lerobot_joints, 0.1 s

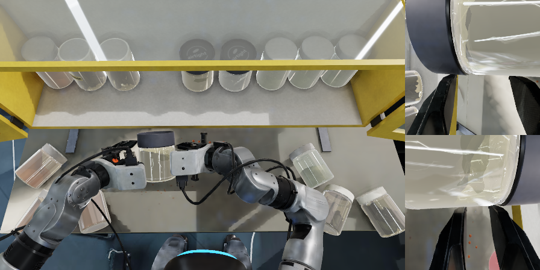R joints -82 -35 43 -17 25 57 42, 314 80 204, 33 73 -59, 84 5 53, 19. L joints -66 113 -47 -31 -42 14 -37, 298 178 220, 67 -39 -63, -71 -8 -70, 48. Camera 90 7 805, 41 3 -91, 6 -100 0
{"right_j1.pos": -82.4, "right_j2.pos": -35.4, "right_j3.pos": 42.9, "right_j4.pos": -17.0, "right_j5.pos": 25.1, "right_j6.pos": 56.7, "right_j7.pos": 41.8, "right_grip.pos": 23, "left_j1.pos": -66.3, "left_j2.pos": 113.5, "left_j3.pos": -47.2, "left_j4.pos": -31.1, "left_j5.pos": -42.3, "left_j6.pos": 13.5, "left_j7.pos": -37.0, "left_grip.pos": 58}

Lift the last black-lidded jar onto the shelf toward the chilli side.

{"right_j1.pos": -85.3, "right_j2.pos": -35.5, "right_j3.pos": 43.4, "right_j4.pos": -16.0, "right_j5.pos": 19.0, "right_j6.pos": 47.2, "right_j7.pos": 40.3, "right_grip.pos": 22, "left_j1.pos": -67.7, "left_j2.pos": 114.7, "left_j3.pos": -46.5, "left_j4.pos": -31.8, "left_j5.pos": -38.3, "left_j6.pos": 9.0, "left_j7.pos": -29.4, "left_grip.pos": 59}
